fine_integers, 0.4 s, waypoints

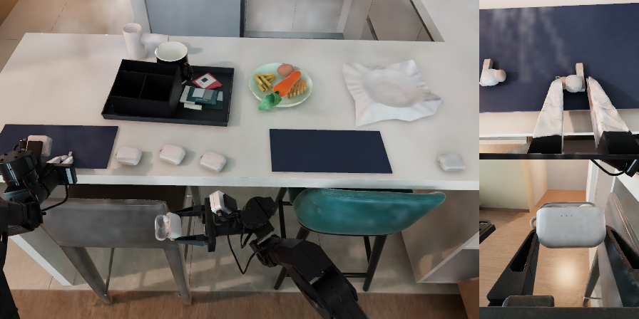R 369 159 18, -22 97 10, 98 22 0, 59. L 538 477 13, 91 5 -41, 5 -100 -1, 23. Camera 5 15 751, 61 2 -79, 6 -100 2
36879,15852,1820,-9813,-12257,-10785,5936,53811,47737,1348,-26117,-646,-16822,2345

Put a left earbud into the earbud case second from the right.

36916,15816,2226,-9756,-12263,-10888,1888,53580,47713,3067,-26165,-610,-16803,0
